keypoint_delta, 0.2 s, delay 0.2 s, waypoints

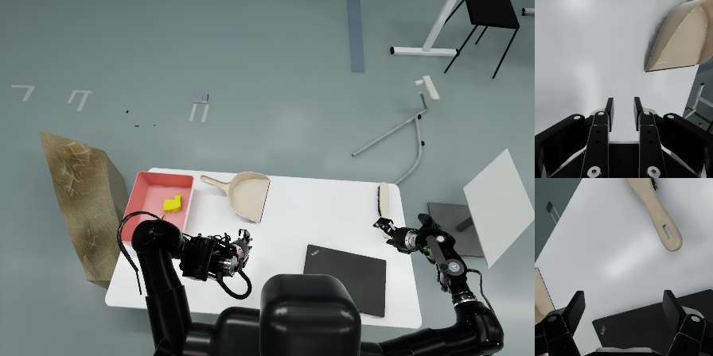R 437 1137 413, -29 84 46, 63 53 -56, 83. L -47 1166 379, 27 82 50, 6 -53 84, 26. Camera 1278, 1 87 49, 100 -2 0

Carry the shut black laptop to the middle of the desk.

R501521475506529470513502471 L551515491532502478512498491
